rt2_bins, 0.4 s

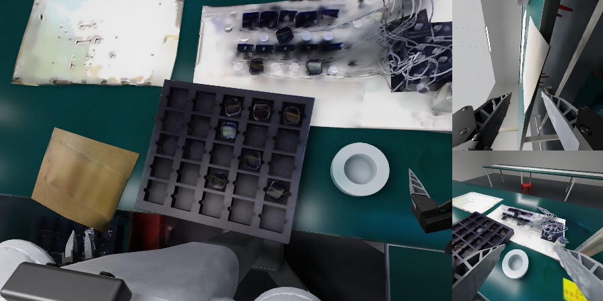R 246 -404 323, 75 29 -59, 37 -93 2, 82. L 10 433 22, 94 33 -11, -8 -11 -99, 52. Camera 166 -196 879, 14 23 -96, 10 -97 -22

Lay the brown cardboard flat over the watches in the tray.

0 128 128 128 128 128 128 2 139 132 116 144 116 119 95
